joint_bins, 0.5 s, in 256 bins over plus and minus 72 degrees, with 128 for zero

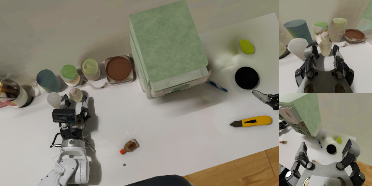R joints -111 -60 147 -117 -18 -43 54, 355 -452 235, 88 36 -30, 37 -93 -1, 120. L joints 59 -56 -21 -88 37 34 22, 508 113 43, 96 -27 -11, -27 -96 0, 48. Camera 195 -18 1213, 22 -7 -97, -29 -96 0

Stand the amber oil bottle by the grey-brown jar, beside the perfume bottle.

128 128 128 128 128 128 128 255 110 146 150 95 170 149 76 118
